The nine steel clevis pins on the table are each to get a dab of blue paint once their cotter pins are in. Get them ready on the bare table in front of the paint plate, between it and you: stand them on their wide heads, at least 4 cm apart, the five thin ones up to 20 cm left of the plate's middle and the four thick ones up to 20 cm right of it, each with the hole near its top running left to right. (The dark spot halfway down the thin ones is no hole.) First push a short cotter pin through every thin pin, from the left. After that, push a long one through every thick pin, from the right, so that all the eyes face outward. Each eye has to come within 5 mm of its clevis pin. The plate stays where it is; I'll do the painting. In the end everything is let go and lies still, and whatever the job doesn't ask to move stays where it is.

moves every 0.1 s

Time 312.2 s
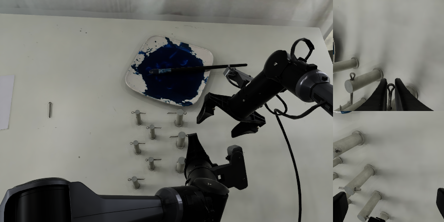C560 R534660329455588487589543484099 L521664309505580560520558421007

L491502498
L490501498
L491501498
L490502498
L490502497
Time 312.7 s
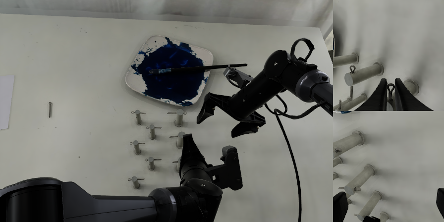C560 R534660329455588487589543484099 L518664308505580560520558421007

L492502498
L494501498
L496502498
L497502499
L497501499
L497501498
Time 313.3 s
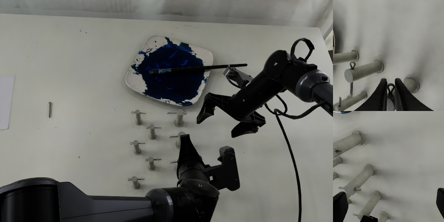C560 R534660329455588487589543484099 L517664308505580560520558421007

L497501499
L498501499
hold
hold
hold
L500500499500500501514
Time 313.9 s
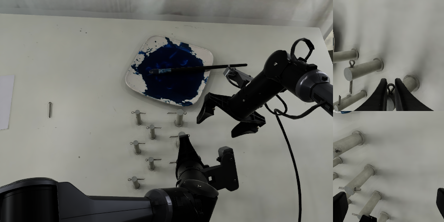C560 R534660329455588487589543484099 L517665308504580560520558421010

L500500499500500501511
L500500499500501500505
L500500500
hold
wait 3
L497486497500498499506
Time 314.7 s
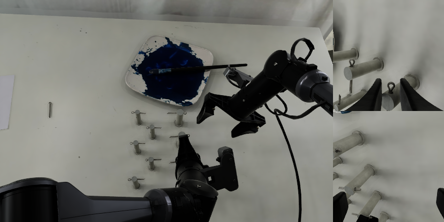C560 R534660329455588487589543484099 L516664308505580560520558421019

L494472494499496498506
L494474495499497498500
R500491497504498501500 L483477502497493498500
R501482494509495502500 L474480509496490497500
R501475492513493503500 L465480514495487496500
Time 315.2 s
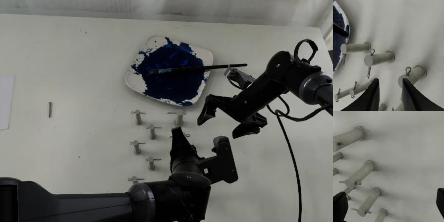C560 R534657327454588489589544489099 L512654309506581558529555421023

R500480496512495502500 L470488512496489498500
R500481497512495502500 L469492512496489499500
R500480496514494502500 L465494514495487499500
R500477494516492503500 L460494516494485498500
R499476493517491503500 L457495518493484498500
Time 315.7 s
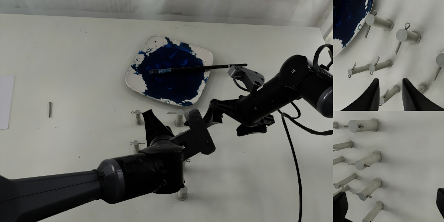C560 R535650323453588499588547505099 L499649316500584554545549425023

R499477492517491503500 L456497518493483497500
R499480492516491502500 L460499516493485498500
R499487496511495501500 L461500515493484497500
R498492500507498501500 L460501515493483497500
R498495503504500501500 L464502513494485497500
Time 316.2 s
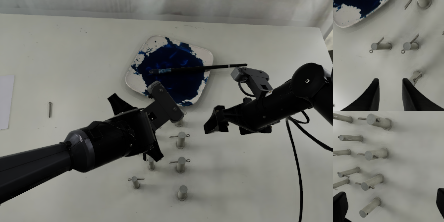C560 R535645320452587507587546520099 L484647324494588547563540433023

R498496503503500501500 L464503514494484497500
R498496503 L462504515494483497500
R498496503 L467503513494485497500
R498497503 L466504513494485496500
R498498502 L465505514494484496500
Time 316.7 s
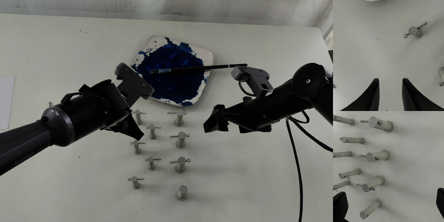C560 R535644321452587508586546521099 L471648331489591540577534445023

L470505512494486496500
L469506513494485495500
L468509515494484495500
L472509513494485496500
L471510514494485495500
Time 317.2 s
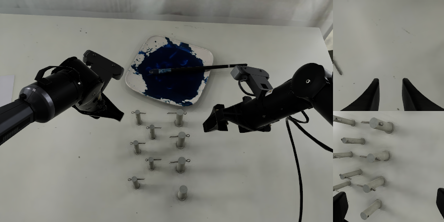C560 R535644321451587509586546521099 L456650337487594532589526462023

L468512515494484495500
L471511514494486495500
L470513514494486495500
L469514515494485494500
L470514514495486494500
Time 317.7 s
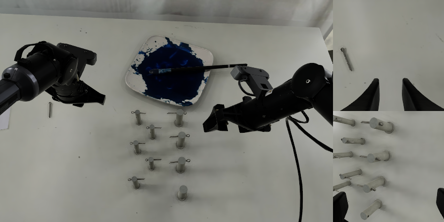C560 R535644321451587509586546521099 L442654345487596523597517482023

L470516514495486493500
L469518516495485493500
L469518516495486493500
L470521515495486493500
L470523515495487493500
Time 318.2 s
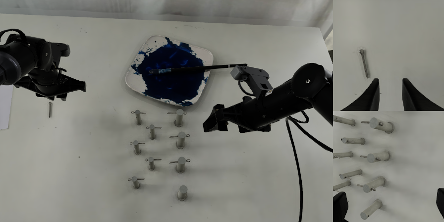C560 R535644321451587509586546521099 L428661352491598516600509502023

L472523514495488493500
L480519510496491494500
L485518507496494495500
L490518505497495496500
L491517504497496497500
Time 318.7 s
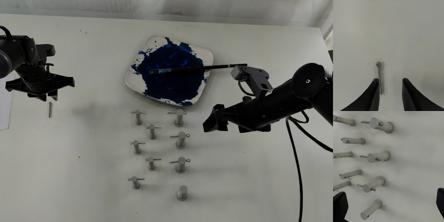C560 R535644321451587509586546521099 L420669355495599511599503513023

L492515503497496497500
L494513504498497497500
L495511504499498497500
L496510504499498498500
L496509505
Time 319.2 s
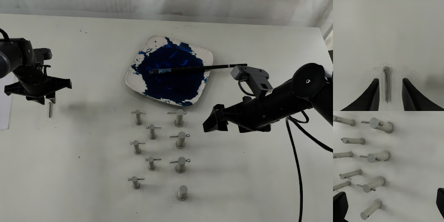C560 R535644321451587509586546521099 L417673356497600508599502516023

L496509505500498498500
L496508505500498498500
L498506505
L500504505
L501503504
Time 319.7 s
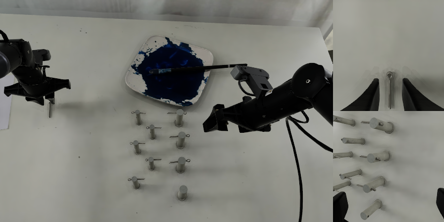C560 R535644321451587509586546521099 L416675356497600507599502517023

L501502503
L501502503
L500502503
L500501502
hold
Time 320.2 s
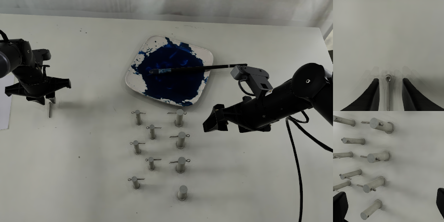C560 R535644321451587509586546521099 L416676357498600507598501517023

hold
hold
L499504500500499500500
L498508500
L497510500500498500500
L498509499
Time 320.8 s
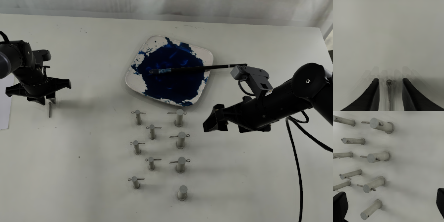C560 R535644321451587509586546521099 L416677358498600508598500518023

L499510498499498500500
L500510497
L500511496
L500508496
L500505496
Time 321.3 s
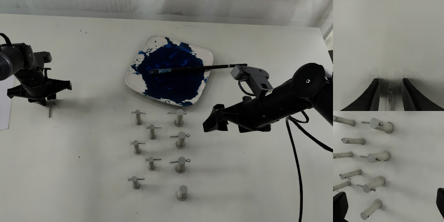C560 R535644321451587509586546521099 L416680358498600509598500518023

L500505496
L500505496
L500505496
L500505496
L500504496499499500495
L500504496499499500495
L500504496499499500495
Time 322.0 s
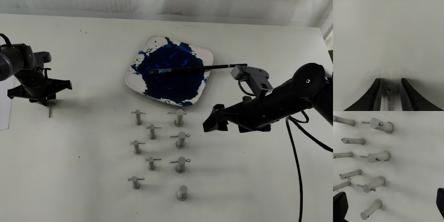C560 R534644321451587509586546521099 L416680358498600509598500520019

L500504496499500500495
L499504496498500500495
L499504496498501500495
L499503496498501500495
L499503496498501500495
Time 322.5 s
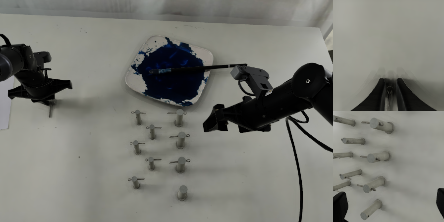C560 R534644321451587509586546521099 L416680358499599510598499521011

L498503496498501500495
L498503496498501500495
L499503496498500500495
L499503496498500500495
L499503496498500500495
L499503496498500500507
L498503496
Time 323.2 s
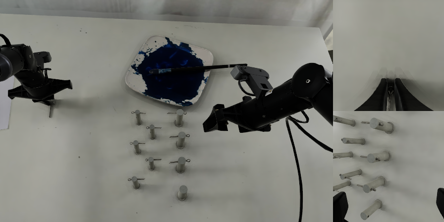C560 R534644321451587509586546521099 L416680358499599510598499521007

L498503496
L499503496
L499503496
L498503496
L499503496
L499503496
L498503496
L498503496
L499503496
L499503496
L498503496
L501482488499501501500
L504460479500502501500
L513448470502505502500
L521438468506508503500
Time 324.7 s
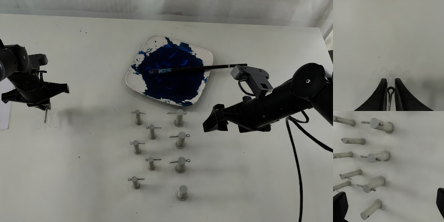C560 R534644321451587509586546521099 L417672350498600508598500519007

L527446472507511504500
L532457475506513504500
L532464477505513504500
L522472486504509503500
L523474486505510503500
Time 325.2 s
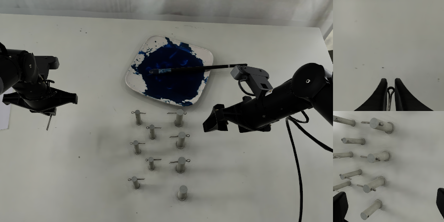C560 R534644321451587509586546521099 L428660339495599513600504503007

L528474484505512503500
L533472481505515503500
L536473480506516503500
L537474479506517503500
L532477482506515503500
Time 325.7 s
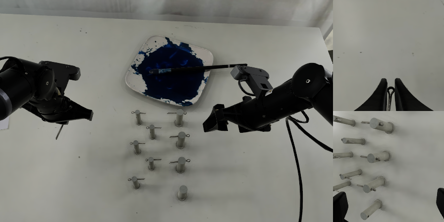C560 R534644321451587509586546521099 L440654330494598517598509483007

L533478483506516503500
L535478482506518503500
L530480485505515502500
L531480484505516502500
L534480483506517502500
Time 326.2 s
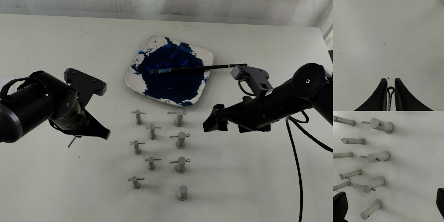C560 R534644321451587509586546521099 L453650322495597522591514461007

L529482486505515501500
L530482485505515501500
L534482483505517501500
L529483486505515501500
L531483486506515501500
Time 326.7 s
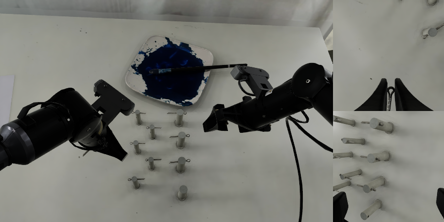C560 R534644321451587509586546521099 L465648315496597525579518442007

L535483485506517501500
L532483488506515500500
L534482488506515500500
L538482487506516500500
L535484488505514500500
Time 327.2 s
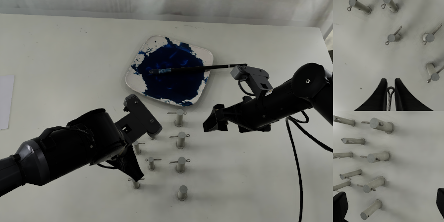C560 R534644321451587509586546521099 L476646308499596529565523427007

L537486487505514500500
L539487486505515501500
L540487486505515501500
L541488485506514500500
L543488485506514500500
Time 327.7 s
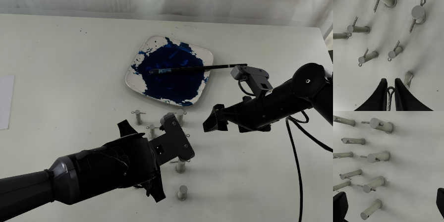C560 R534644321451587509586546521099 L492646301502594533545529415007

L545489485506514500500
L533488490505509499500
L532490490505508499500
L536491489505509500500
L543492487506511500500
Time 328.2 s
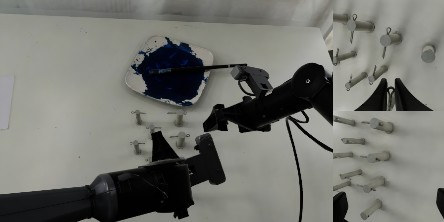C560 R534644321451587509586546521099 L506648296504593537530535411007

L534490490505508499500
L534492491505507499500
L537495491505506499500
L543497490506507499500
L533494492505505498500
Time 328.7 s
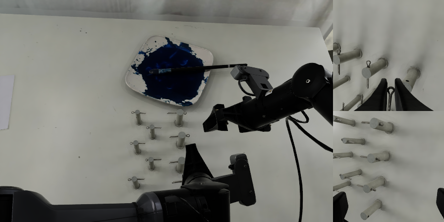C560 R534644321451587509586546521099 L520652292505591541518540410007

L531499496505504498500
L533504499505503499500
L538509500505503500500
L528502499504502499500
L520504504503500499500
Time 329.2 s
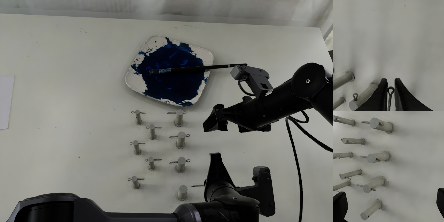C560 R534644321451587509586546521099 L531660292504589545513544411007

L516505508503499500500
L515507510502498500500
L513505509
L511501510502498499500
L510495508502498498500
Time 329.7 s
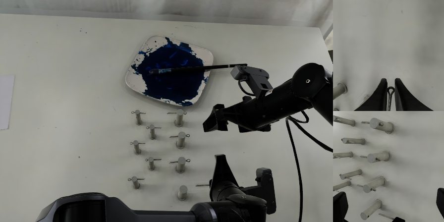C560 R534644321451587509586546521099 L534669294499589546512545412007

L506490502502499497500
L503486498502499497500
L501484495502499497500
L502483496502500496500
L501481496502500496500
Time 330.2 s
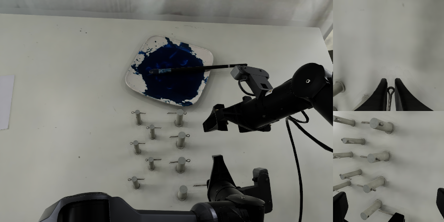C560 R534644321451587509586546521099 L532671295497589546512546412007

L502480494502500495500
L502480494502501495500
L505481495501501495500
L507482496501501495500
L509482497501501494500
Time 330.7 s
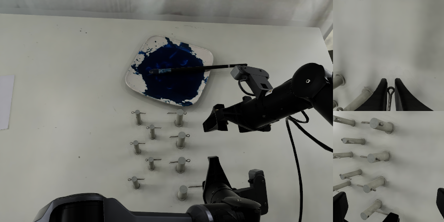C560 R534644321451587509586546521099 L529670294496589546512547412007

L509482497501501494500
L510482497501501494500
L510482497502500494500
L509485498501500495500
L507490499501500497500
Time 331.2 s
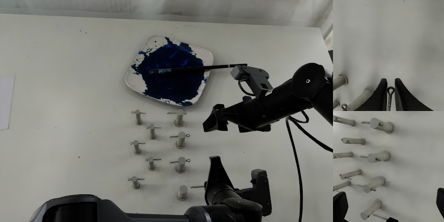C560 R534644321451587509586546521099 L531667293499588547514547413007

L504494500
L502497500
hold
hold
hold
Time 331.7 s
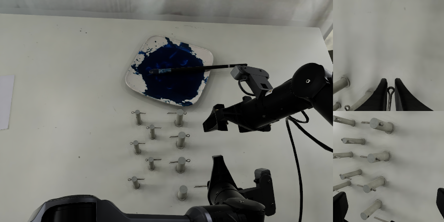C560 R534644321451587509586546521099 L532666293501588547514547413007

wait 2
L499498500501497496500
L499496500501493492500
L499497500501494493500
L500499500500496495500
L498501499
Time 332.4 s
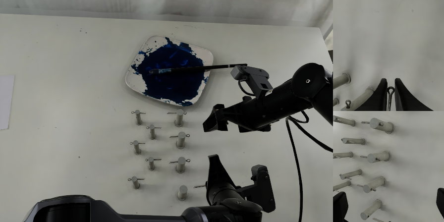C560 R534644321451587509586546521099 L532664293503587549522547415007

L495502498
L493502498
L493501498
L495501498
L498501499
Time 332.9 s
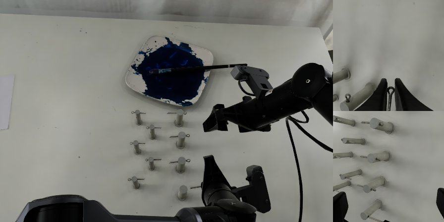C560 R534644321451587509586546521099 L529664293503587549523547415007

hold
hold
L500502499
hold
hold
hold
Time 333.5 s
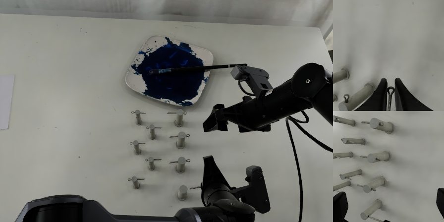C560 R534644321451587509586546521099 L529664293503587548523546415007

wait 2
L499500500
L498500500
L497500499
L496500499
L496500499
